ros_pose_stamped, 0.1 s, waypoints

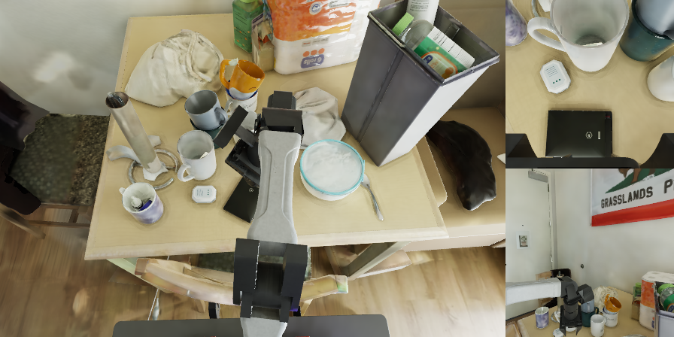R 502 -31 101, 22 43 -88, 87 -49 -2, 44. Camera 149 -9 788, 48 -2 -88, -4 -100 0
pose: {position: {x: 0.5016, y: -0.0308, z: 0.1013}, orientation: {x: -0.837, y: -0.487, z: -0.210, w: 0.132}}
gripper: {position: 0.0442}

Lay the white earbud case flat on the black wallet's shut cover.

pose: {position: {x: 0.5169, y: -0.0263, z: 0.1075}, orientation: {x: -0.844, y: -0.472, z: -0.238, w: 0.091}}
gripper: {position: 0.0470}
